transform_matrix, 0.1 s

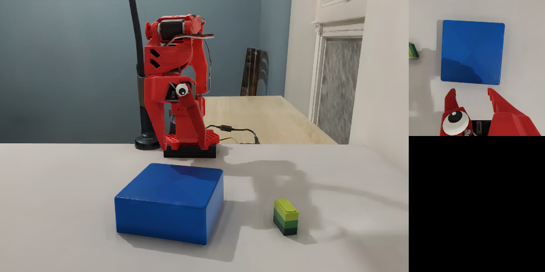R 161 -3 78, 26 0 -96, -12 -99 -3, 43. Camera 574 54 215, -95 -5 -30, -5 100 -1
matrix: 0.957 -0.124 0.263 0.161 -0.128 -0.992 -0.002 -0.003 0.261 -0.032 -0.965 0.078; gripper: 0.043

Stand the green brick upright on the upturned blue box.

matrix: 0.973 -0.050 0.226 0.190 -0.057 -0.998 0.021 0.022 0.224 -0.033 -0.974 0.078; gripper: 0.039
